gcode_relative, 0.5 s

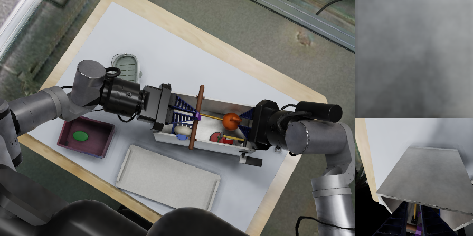R 401 -9 130, 9 43 -90, -91 -32 -25, 23. L 344 106 166, 32 -89 -34, 94 34 -1, 13. Camera 149 44 1125, 17 10 -98, 50 -86 0

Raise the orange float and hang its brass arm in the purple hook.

T1 G91 G1 X1.8 Y6.8 Z-13.7 A0.0 B0.0 C0.0 S24.4
T2 G91 G1 X-0.2 Y0.6 Z-0.1 A0.0 B0.0 C0.0 S0.0
